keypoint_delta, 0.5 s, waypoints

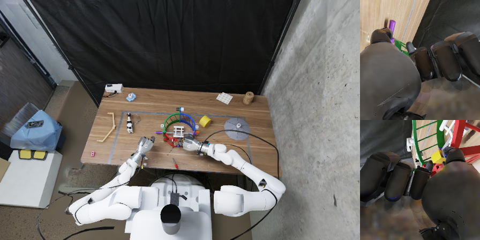R 41 1221 579, -15 46 87, 93 37 -4, 27, tips -72 -144 230, -69 -179 230, -31 -138 134, -12 -143 127, 7 -146 125. L -204 1272 590, -11 67 73, 42 -63 65, 34, tips -54 149 220, -53 193 221, -18 147 127, 0 153 117, 17 159 112. Camera 1378, 1 86 51, 100 -1 0

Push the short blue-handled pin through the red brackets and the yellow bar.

R500500500496498500504501500i500500500l500500500 L410473565451547456507538426t500500500i500500500r500500500
